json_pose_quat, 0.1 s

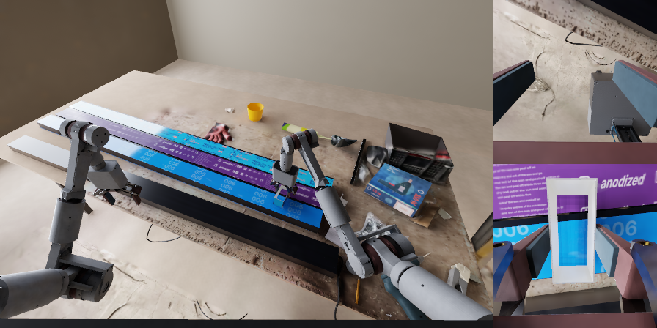R 654 -151 92, 18 -10 -98, -49 -87 0, 42. L 533 410 192, 4 1 -100, 1 -100 -1, 78. Base. Camera 114 1 803, 71 0 -71, 0 -100 0
{"right": {"position": [0.654, -0.151, 0.092], "rotation": [0.024, 0.963, -0.251, 0.099], "gripper": 0.042}, "left": {"position": [0.533, 0.410, 0.192], "rotation": [0.007, -1.000, -0.007, -0.019], "gripper": 0.078}, "base": [0.000, 0.000, 0.000]}

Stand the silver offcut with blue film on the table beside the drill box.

{"right": {"position": [0.655, -0.152, 0.092], "rotation": [0.023, 0.963, -0.251, 0.100], "gripper": 0.000}, "left": {"rotation": [0.007, -1.000, -0.007, -0.020]}}
